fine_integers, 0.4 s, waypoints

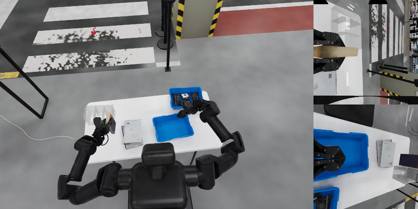R 500 -198 241, 8 55 -83, 99 4 12, 0. L 508 364 237, 82 -5 -57, -4 -100 3, 27. Camera -168 0 1443, 55 -2 -84, -6 -100 -2
49983,-19778,24111,-18545,-20033,-6721,0,50764,36415,23739,27469,-283,14348,2712

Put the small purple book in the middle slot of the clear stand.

49974,-19786,24092,-18535,-20052,-6735,0,52762,49123,23436,27515,-567,14351,0
